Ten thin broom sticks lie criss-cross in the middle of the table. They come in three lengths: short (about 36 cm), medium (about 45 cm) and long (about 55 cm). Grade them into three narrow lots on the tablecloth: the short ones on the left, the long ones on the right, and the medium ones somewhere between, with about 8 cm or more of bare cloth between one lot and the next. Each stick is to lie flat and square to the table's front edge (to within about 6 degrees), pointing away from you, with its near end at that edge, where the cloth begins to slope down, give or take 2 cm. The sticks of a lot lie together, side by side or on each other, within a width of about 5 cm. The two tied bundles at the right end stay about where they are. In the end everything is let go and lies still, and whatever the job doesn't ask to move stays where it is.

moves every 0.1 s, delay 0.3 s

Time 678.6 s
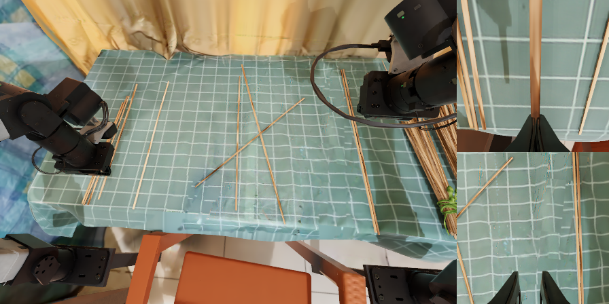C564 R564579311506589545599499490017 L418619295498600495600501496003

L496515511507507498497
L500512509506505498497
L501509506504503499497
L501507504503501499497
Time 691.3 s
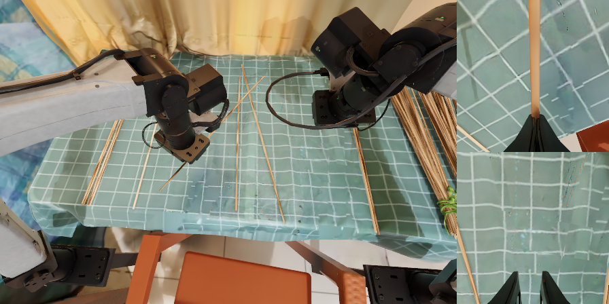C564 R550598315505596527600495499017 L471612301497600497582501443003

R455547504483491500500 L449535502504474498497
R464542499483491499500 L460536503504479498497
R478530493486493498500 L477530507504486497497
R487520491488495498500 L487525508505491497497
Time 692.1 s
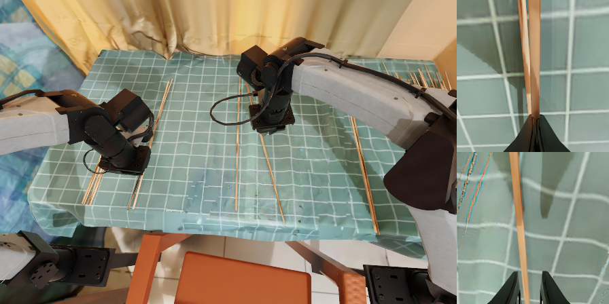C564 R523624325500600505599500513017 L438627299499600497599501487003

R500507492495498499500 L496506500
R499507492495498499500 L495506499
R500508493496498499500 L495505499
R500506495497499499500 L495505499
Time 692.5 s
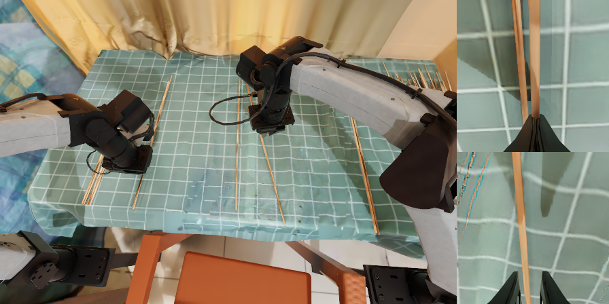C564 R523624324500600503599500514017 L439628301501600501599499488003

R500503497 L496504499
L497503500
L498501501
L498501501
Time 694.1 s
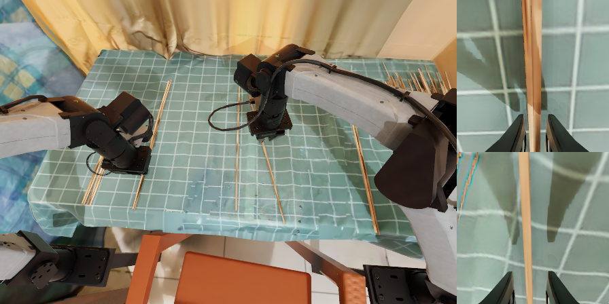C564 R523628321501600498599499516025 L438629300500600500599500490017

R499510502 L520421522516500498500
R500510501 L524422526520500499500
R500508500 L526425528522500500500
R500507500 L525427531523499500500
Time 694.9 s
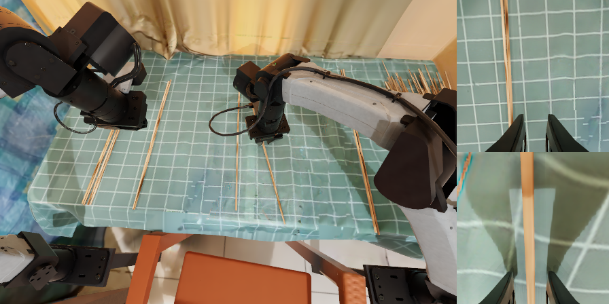C564 R522632321501600499599499517025 L451588316506595531599498489017

R501503500 L504489507506499501500
R501503500 L503492504504500501500
R501503500 L504492503503500500500
R501503500 L505492502503500499500
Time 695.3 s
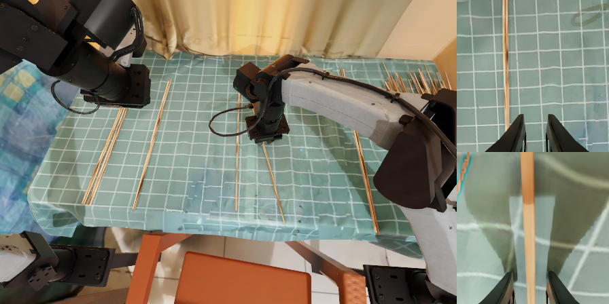C564 R522632321501600499599499517025 L455580322504590542599500490017

R501503500 L505492502503500499500
R501503499 L505492501503501499500
R501503499 L504493501
R501503499 L502495501
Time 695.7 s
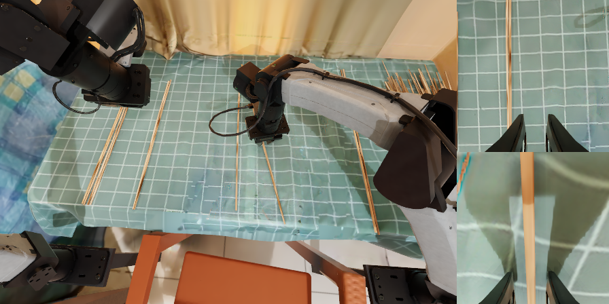C564 R522632321501600499599499516025 L455580322503590543600501490017

R501503499 L501497501
R501503499 L501498501
R501503499 L501498501
R501503499
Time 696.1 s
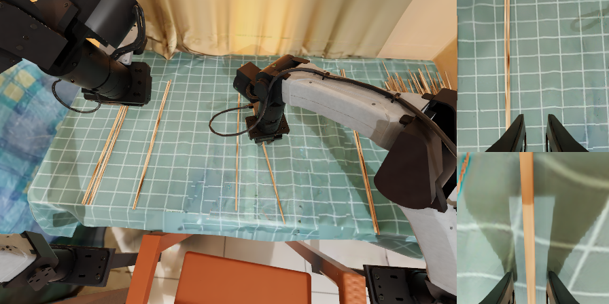C564 R522632321501600499599500516025 L455578323503589545599501490017

R501503499
R501503499
R501503500
R501503499500500499474
R501503499500500499474
R501503499499500499491
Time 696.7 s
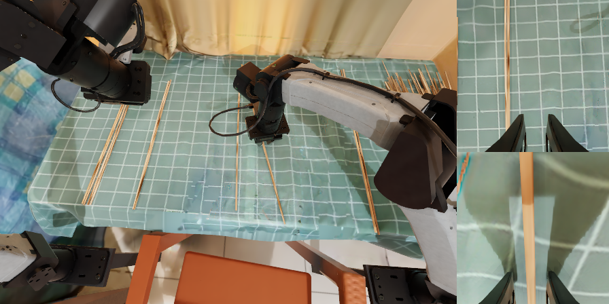C564 R522632321501600499599500516025 L456578323504589545599501490017

R501503498
R501503499
R501503499
R501503499
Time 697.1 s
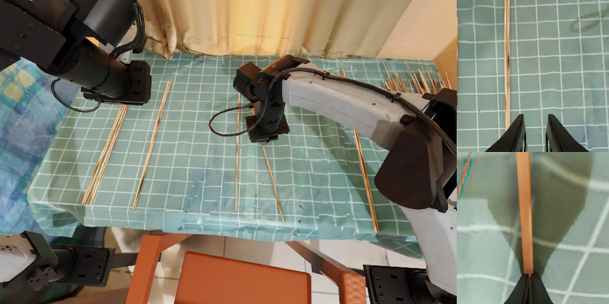C564 R522632321500600500599500516003 L456578323504589545599501490017

R501503498
R501498498
R501493499
R501481498
R501469498
R502465498
R502465498
R503476496
R503484496
R503489496
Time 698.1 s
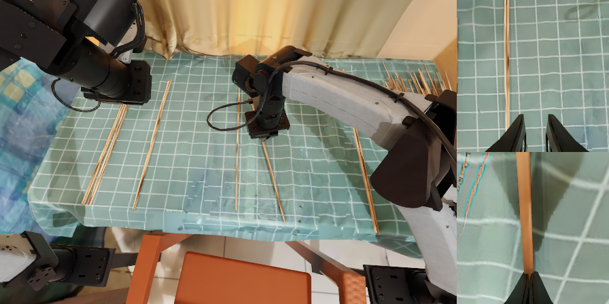C564 R521627322500600500599500516003 L456578323504589546599501490017

R501489499
R500488500
R500488500
R500490500
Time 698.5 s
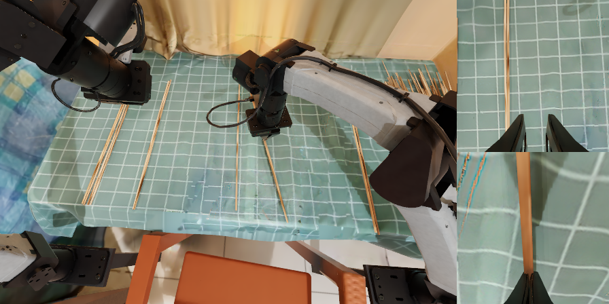C564 R522625321502600498599499516003 L456578323504589546599501490017

R500493499
R500494500
R499495501
R499496501
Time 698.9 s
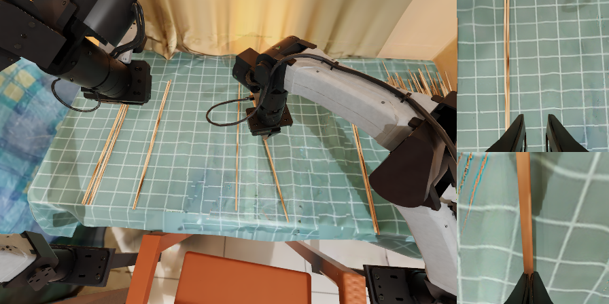C564 R522624321502600498599498516003 L456578323504589546599501490017

R499497501
R499497501
R499497501
R500498501
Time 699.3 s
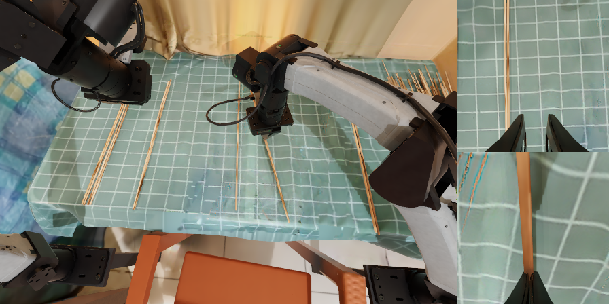C564 R522623321502600498599498516003 L456578323504589546599501490017

R500498500
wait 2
R501492500
R502485500
R510475499
R518470499501502500497
R535476497500503500497 L506506498498499500500
R546480496500505500497 L513512497497499500500
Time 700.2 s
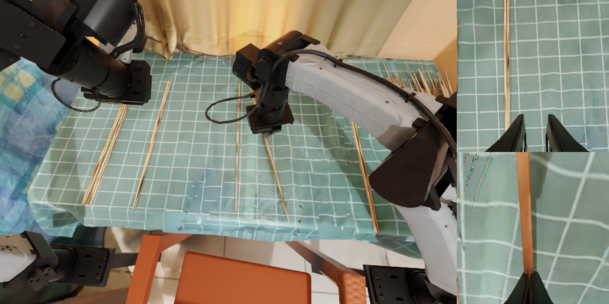C564 R522620321501600499599499516003 L456578323504589546599501490017

R561487499501507501497 L529529495493499501500
R564492505504507502497 L542545493489498501500
R567497505504507502497 L552557491486497501500
R567498506505506503497 L556560490485496500500
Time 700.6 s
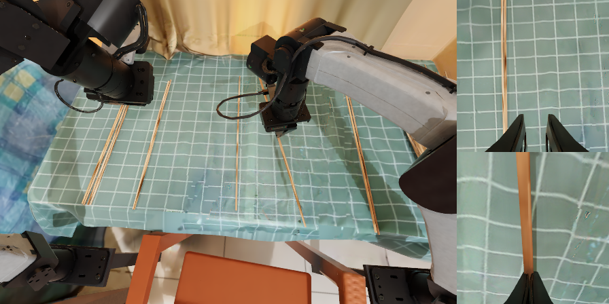C564 R532615318503600496599497512003 L458579322504589545599501489017

R567501506505506503497 L557558489485495499500
R569505504505505502497 L557556489486494499500
R566516504505505502497 L555555487485494499500
R564527503505504501497 L553556486484494500500
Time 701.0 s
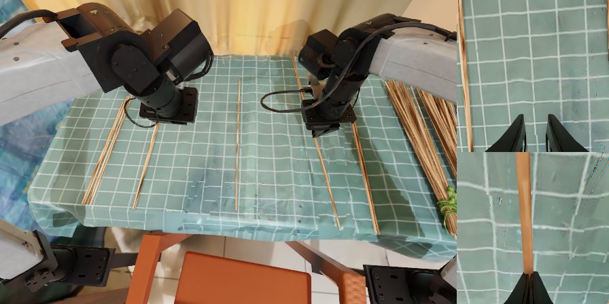C564 R556613316503600495600497501003 L475596320501595533599503488017

R553534504505503501497 L542551485485494502500
R544535507505501501497 L532546484485495503500
R528528510506499501497 L517534484488495504500
R517523511506498501497 L508524485490496504500
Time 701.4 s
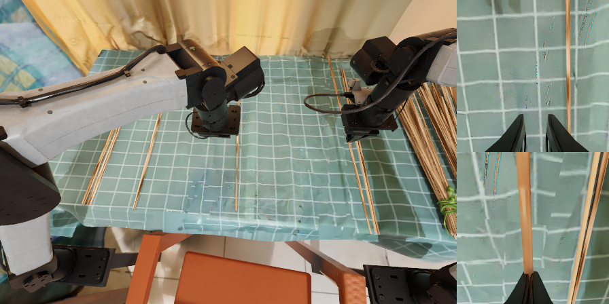C564 R579619314501600495600498491003 L496612319504597522599498490017

R507517509505498500497 L498516487492497505500
R504514507504498500497 L494511490493497505500
R503511504 L491511491494498505500
R503509502 L490512491494498505500
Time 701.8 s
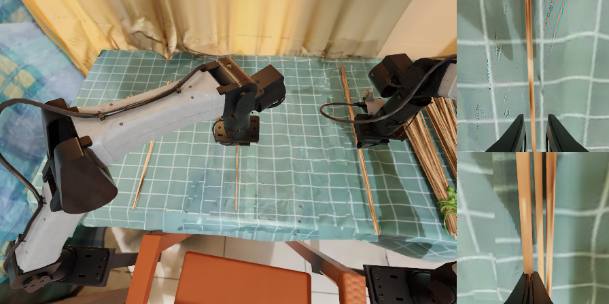C564 R588627315500600498599499489003 L505621317504599515600497492017

R503507501 L490513491495498505500
R503507500 L490513492495498505500
R504507499 L490512493496498505500
R504506499 L492510494496499504500
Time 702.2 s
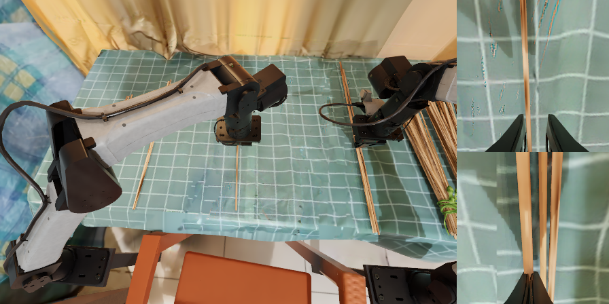C564 R588629316500600501600500490003 L506621317505599514600496493017

R503506499 L494507496498499503500
R502505499 L497504498
R502504499
R502504499 L501498501
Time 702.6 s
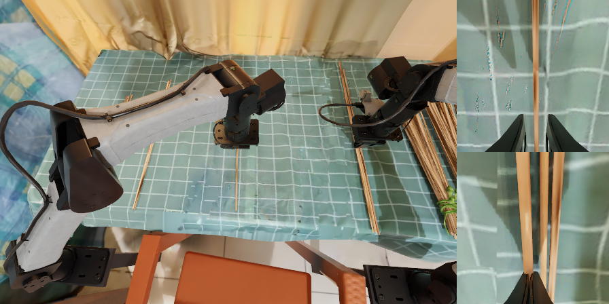C564 R588629316500600501600500491003 L504623315501599510600500494017

R502503499 L501498501
R502502499 L501498501
L501498501
L501498501
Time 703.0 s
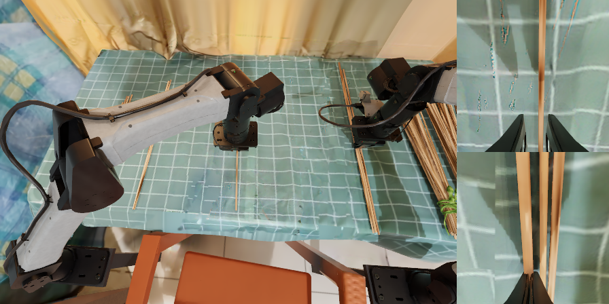C564 R588630316500600501600500491003 L503624315500600509600501495017

L501498501
L501498501
L501498502
L501498501
R500500500499500500520 L502501500500501500508
R500500500499500500520 L503504499500501500508
R500497500500500500514 L503509498500500500505
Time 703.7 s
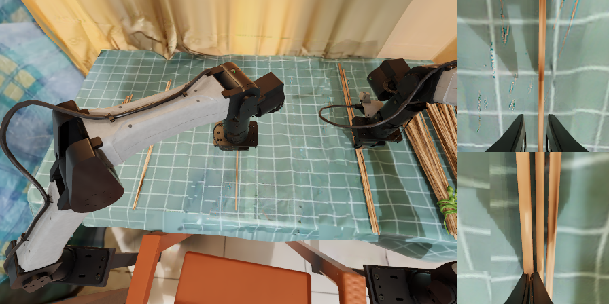C564 R589631316500600501600500491003 L503624315500600509600501495017

R500493501 L504515497
R499476501 L503518497
R499459500 L503517498
R490438501506500500500 L503514501
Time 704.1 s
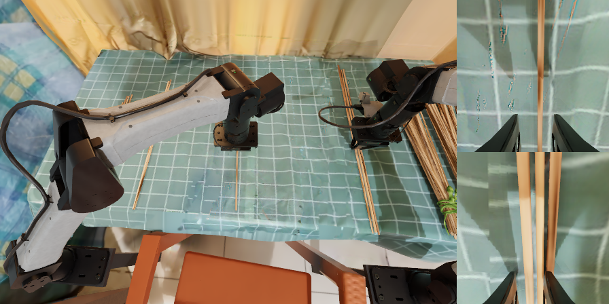C564 R589631316501600500600499491022 L503625314500600509600501495025

R482422498511501500500 L503512502
R470414492518501499500 L503510501
R459413489523501498500 L502508501
R455417487525502498500 L501507501
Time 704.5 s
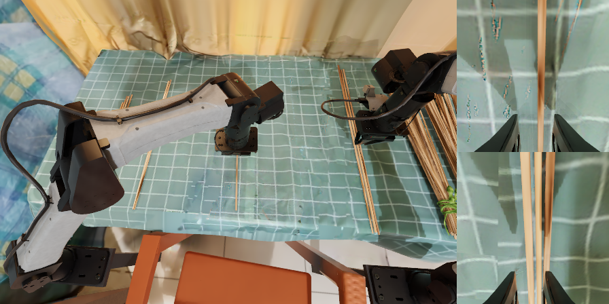C564 R588623317501600501600499491022 L503629313499600509600501495026

R457420489525504498500 L501506500
R465431494523506499500 L500506500
R473440496521507499500 L500505500
R484459497516507499500 L500505500
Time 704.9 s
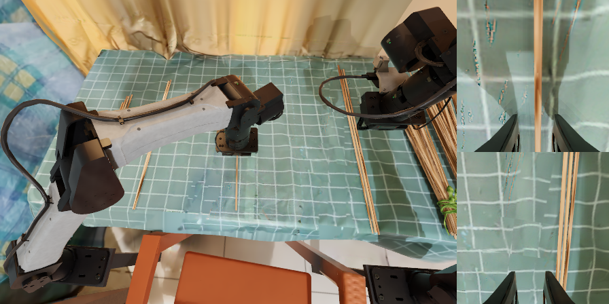C564 R575598313502597523600499495022 L504630314500600509600501495026

R491470498513506500500 L500504500
R498478499510505501500 L500504500
R500480500508504502500 L500503499
R500482501507503502500 L500503499
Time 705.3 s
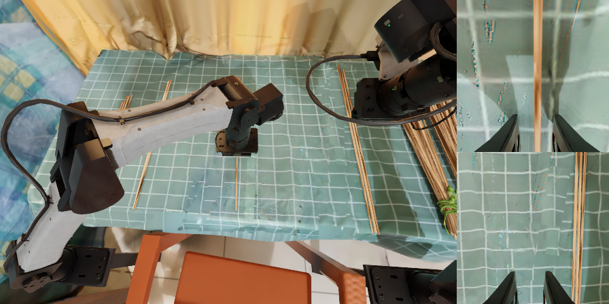C564 R565585312505592538600497494022 L504631314500600509600500495026

R499484501506502502500 L500501499
R498484500506502502500
R498484500506502503500
R498485500505501503500
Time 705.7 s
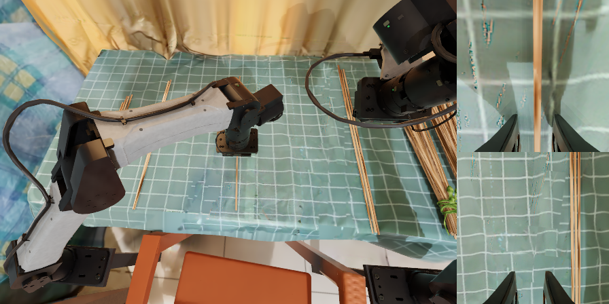C564 R565583312507591541600496491022 L504631314500600509600501495026

R499488501504501502500
R499493502
R499499501
hold
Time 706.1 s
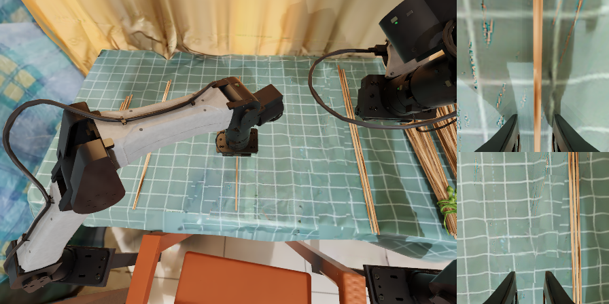C564 R565581311506590544599498490022 L504631314500600509600501495026

hold
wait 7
L500500500500501500474
L500501500500501500474
L498501500500500500491
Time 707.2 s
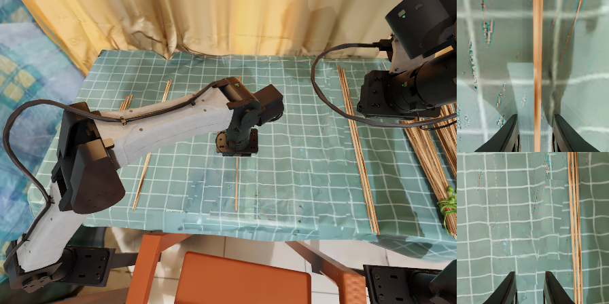C564 R564579311506589545599499489022 L504631314500600509600501495026

L498500501
L498501501
L498500501
L498501500
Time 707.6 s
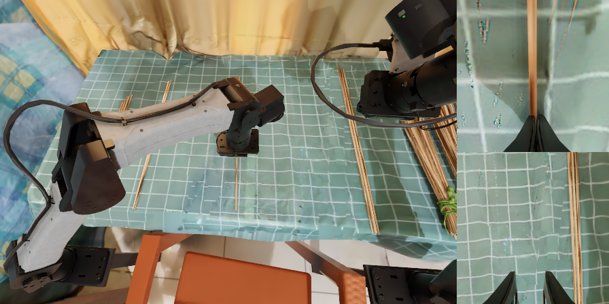C564 R564579311506589545599499489022 L504631314500600510600500495003

hold
L498496500
L498491500
L498479500
L498466501
L500463502
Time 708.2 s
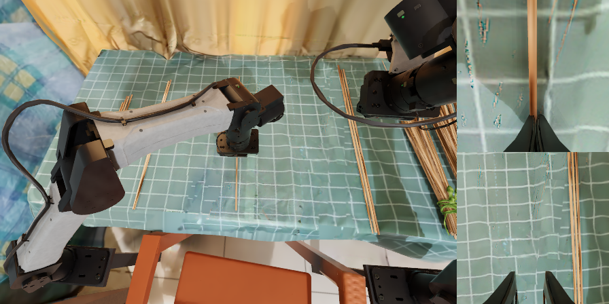C564 R564579311506589545599499489022 L504631314500600510600500495003

L500465502
L497478499
L496487499
L498491500
